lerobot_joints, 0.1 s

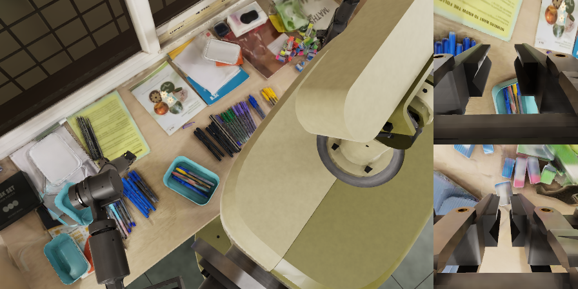R joints -114 57 117 -72 43 68 -59, 245 -643 69, 1 0 -100, 41 -91 0, 9. L joints -96 -100 123 -78 -9 64 -31, 498 121 176, 21 -40 -89, -4 -91 41, 24. Torso joints 433. Base. Camera 104 186 1287, 19 -24 -95, -79 -61 0
{"right_j1.pos": -114.1, "right_j2.pos": 57.0, "right_j3.pos": 117.4, "right_j4.pos": -71.9, "right_j5.pos": 42.9, "right_j6.pos": 68.4, "right_j7.pos": -59.3, "right_grip.pos": 12, "left_j1.pos": -95.6, "left_j2.pos": -99.6, "left_j3.pos": 122.8, "left_j4.pos": -77.8, "left_j5.pos": -8.8, "left_j6.pos": 64.1, "left_j7.pos": -31.1, "left_grip.pos": 30, "t1.pos": 433.0, "forward.pos": 0.0, "left.pos": 0.0, "turn_left.pos": 0.0}

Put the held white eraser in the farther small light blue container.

{"right_j1.pos": -114.1, "right_j2.pos": 57.0, "right_j3.pos": 117.4, "right_j4.pos": -71.9, "right_j5.pos": 42.9, "right_j6.pos": 68.4, "right_j7.pos": -59.3, "right_grip.pos": 4, "left_j1.pos": -95.6, "left_j2.pos": -103.2, "left_j3.pos": 120.0, "left_j4.pos": -82.0, "left_j5.pos": -19.3, "left_j6.pos": 69.4, "left_j7.pos": -22.1, "left_grip.pos": 31, "t1.pos": 433.0, "forward.pos": 0.0, "left.pos": 0.0, "turn_left.pos": 0.0}
